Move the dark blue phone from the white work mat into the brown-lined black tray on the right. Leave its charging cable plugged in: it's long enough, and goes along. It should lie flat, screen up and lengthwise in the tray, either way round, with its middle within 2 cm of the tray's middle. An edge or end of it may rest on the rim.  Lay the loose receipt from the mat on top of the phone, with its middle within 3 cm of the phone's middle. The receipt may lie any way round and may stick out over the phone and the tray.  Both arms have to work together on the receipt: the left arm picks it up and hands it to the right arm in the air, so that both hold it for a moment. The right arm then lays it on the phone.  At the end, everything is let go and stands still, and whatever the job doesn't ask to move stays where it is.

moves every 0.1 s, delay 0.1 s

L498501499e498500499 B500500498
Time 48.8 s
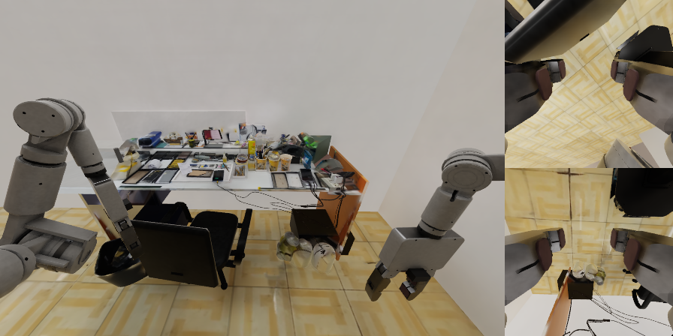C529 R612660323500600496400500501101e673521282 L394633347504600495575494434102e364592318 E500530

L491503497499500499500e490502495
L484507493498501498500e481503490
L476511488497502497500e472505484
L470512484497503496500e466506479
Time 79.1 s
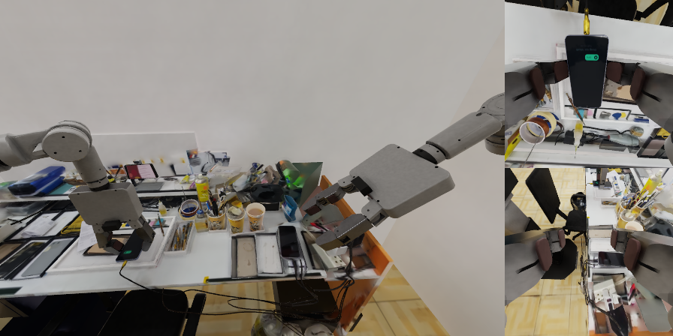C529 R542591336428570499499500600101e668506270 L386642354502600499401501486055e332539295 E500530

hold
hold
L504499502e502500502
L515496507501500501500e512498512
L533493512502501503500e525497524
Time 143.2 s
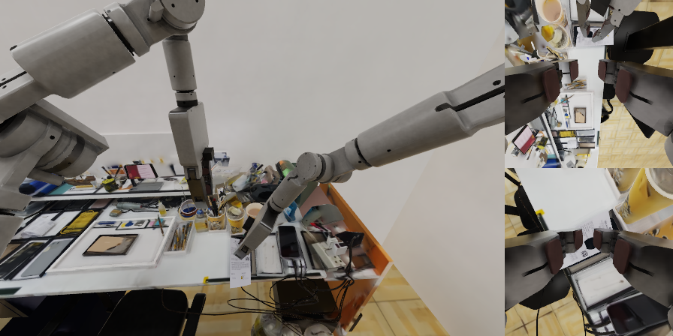C529 R486645356460590518541500591032e585497301 L461586357502600501502501400049e405514313 E500530

R500504500499500499500
R500504500
R500503501
R501503499
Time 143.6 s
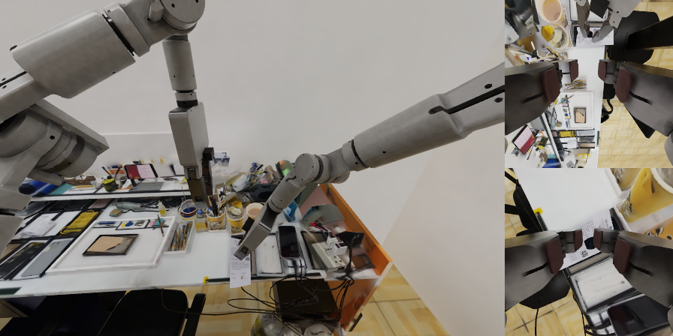C529 R486647356461590517541501591032e584498301 L461586357502600501502501400049e405514313 E500530

R500503500
R500503501
R500502501
hold
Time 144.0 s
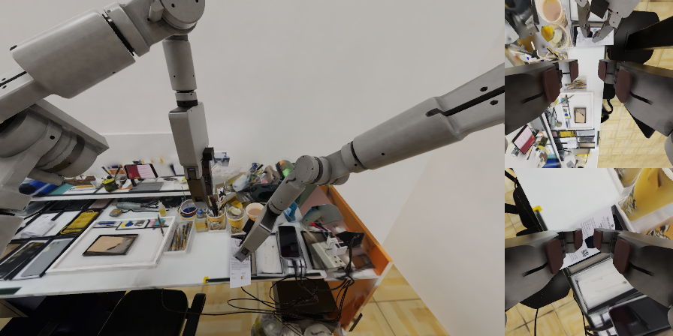C529 R487649356461591516542501591031e584498302 L461586357502600501502501400049e405514313 E500530

R500501501
R500500503
R500500503
R500500502
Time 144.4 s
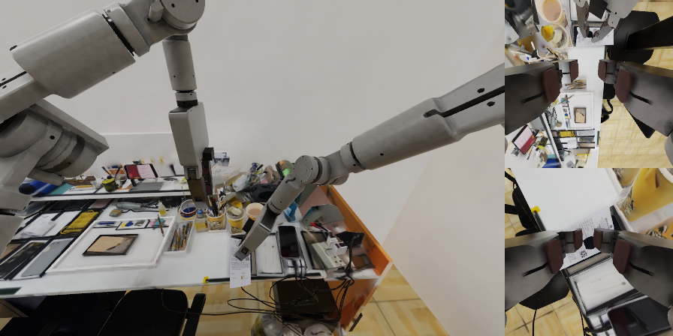C529 R486648357461590517542501591030e584499303 L461586357502600501502501400049e405514313 E500530

R500500502
R500500502
R500500502
R500500502
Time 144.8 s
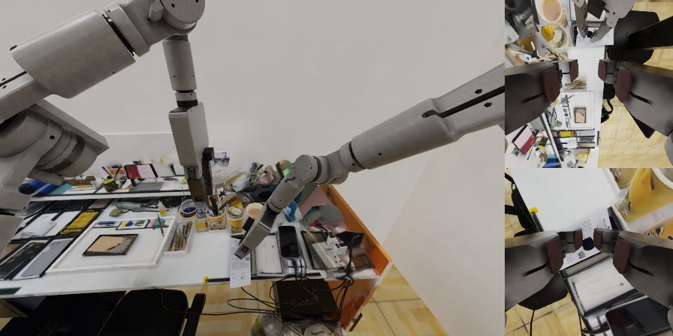C529 R486648358461590517542501591029e584499303 L461586357502600501502501400049e405514313 E500530

hold
hold
hold
hold
